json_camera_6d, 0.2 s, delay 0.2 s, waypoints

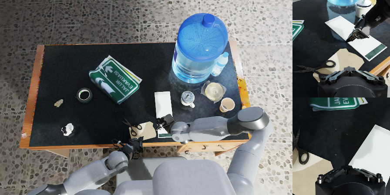R 63 133 1419, -36 -11 93, 78 -59 23, 0. L -18 227 1328, 41 -30 86, 82 53 -20, 0. Camera 1381, 0 -36 -93
{"right": {"position": [0.063, 0.133, 1.419], "rotation": [-0.520, -0.801, -0.297, 0.775, -0.588, 0.231], "gripper": 0.000}, "left": {"position": [-0.018, 0.227, 1.328], "rotation": [0.395, -0.795, -0.460, 0.825, 0.528, -0.204], "gripper": 0.000}}

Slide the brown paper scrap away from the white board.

{"right": {"position": [0.083, 0.113, 1.402], "rotation": [-0.527, -0.797, -0.295, 0.770, -0.594, 0.231], "gripper": 0.000}, "left": {"position": [-0.018, 0.227, 1.329], "rotation": [0.389, -0.802, -0.453, 0.830, 0.518, -0.206], "gripper": 0.000}}
